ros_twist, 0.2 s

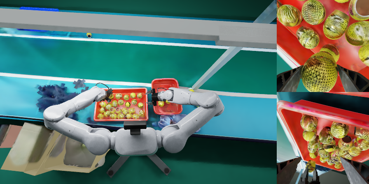R 339 -88 161, 12 71 -70, -97 -7 -24, 66. L 394 237 124, 28 -18 -94, -58 75 -31, 55. Camera -14 -18 1310, 34 0 -94, -3 -100 -1

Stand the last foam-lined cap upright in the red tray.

right_twist: {linear: {x: 0.000, y: 0.000, z: 0.000}, angular: {x: 0.00, y: 0.00, z: 0.00}}
right_gripper: {position: 0.067}
left_twist: {linear: {x: 0.055, y: 0.209, z: -0.032}, angular: {x: 0.41, y: 0.10, z: 0.64}}
left_gripper: {position: 0.025}
